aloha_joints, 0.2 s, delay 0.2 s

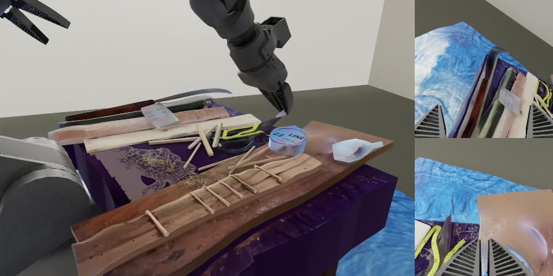R joints -1 -25 -102 -48 102 -18 -15, 777 -155 95, 65 13 -75, 17 -98 -1, 10. L joints 114 -15 -28 -167 -57 72 26, 355 280 251, 77 2 -64, 33 -87 37, 119. Camera 228 -706 348, 47 78 -40, 86 -52 0
[1.996, -0.269, -0.493, -2.920, -0.997, 1.260, 0.461, 0.99, -0.026, -0.428, -1.787, -0.842, 1.784, -0.310, -0.256, 0.09]

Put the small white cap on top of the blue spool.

[1.996, -0.269, -0.493, -2.920, -0.997, 1.260, 0.461, 0.99, -0.014, -0.434, -1.799, -0.825, 1.869, -0.343, -0.327, 0.05]
